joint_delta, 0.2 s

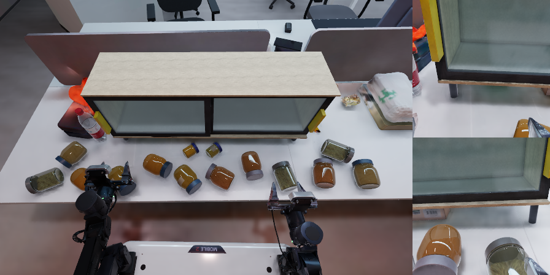R joints 0 2 1 -1 -2 3, 248 -295 163, 100 5 -6, 4 -100 -6, 88. L joints 16 42 15 22 14 1, 311 347 195, 99 3 -13, 4 -100 2, 89. Camera 6 -15 891, 52 2 -85, 2 -100 -1

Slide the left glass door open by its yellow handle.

L542625549602545505460
